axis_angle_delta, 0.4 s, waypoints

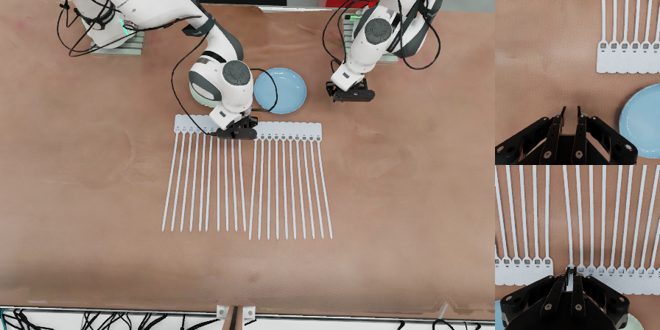R 401 -6 28, -1 0 -100, 0 -100 0, 12. L 269 359 41, -1 0 -100, -1 -100 0, 27. Camera 860 20 1022, -31 1 -95, -2 100 1

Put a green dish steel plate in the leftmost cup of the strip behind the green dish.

right position: -0.2 0.3 -0.8; rotation: 0.97 0.00 -0.25 0.2; gripper: 1.1
left position: 0.0 0.0 0.0; gripper: 2.7
